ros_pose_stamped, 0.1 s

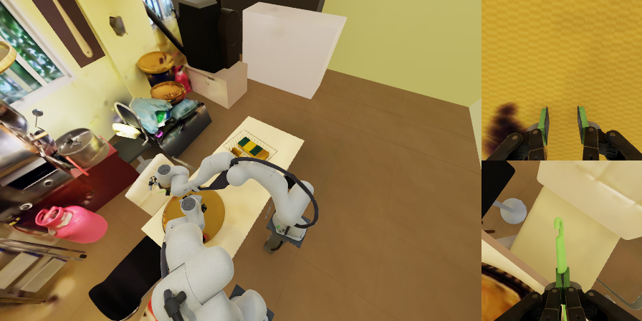R 798 -21 31, 27 10 -96, 66 -74 11, 3. L 491 13 58, 17 -6 -98, -31 -95 0, 41. Camera 63 148 1184, 31 -48 -82, -85 -53 0
right_pose: {position: {x: 0.7979, y: -0.0208, z: 0.0309}, orientation: {x: 0.921, y: 0.361, z: 0.145, w: 0.004}}
right_gripper: {position: 0.0026}
left_pose: {position: {x: 0.4915, y: 0.0132, z: 0.0582}, orientation: {x: 0.984, y: -0.155, z: 0.089, w: 0.014}}
left_gripper: {position: 0.0406}

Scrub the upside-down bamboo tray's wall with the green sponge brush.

right_pose: {position: {x: 0.7923, y: -0.0108, z: 0.0348}, orientation: {x: 0.920, y: 0.365, z: 0.140, w: -0.002}}
right_gripper: {position: 0.0001}
left_pose: {position: {x: 0.4733, y: 0.0229, z: 0.0364}, orientation: {x: 0.985, y: -0.155, z: 0.068, w: 0.011}}
left_gripper: {position: 0.0398}
